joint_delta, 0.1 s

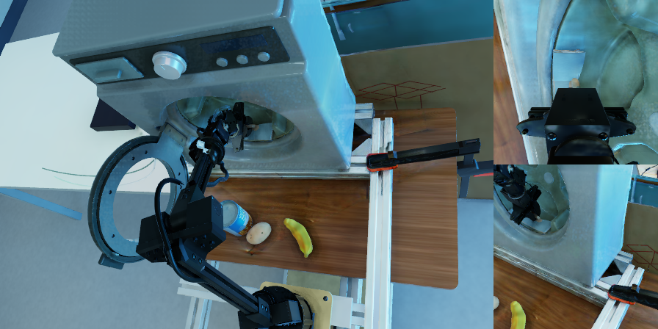R joints 21 14 23 -8 23 -60, 365 132 139, 52 16 -84, 86 -7 51, 9. Camera 7 -250 812, 33 45 -83, 18 -90 -41

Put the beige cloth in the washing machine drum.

R499501501501500498515
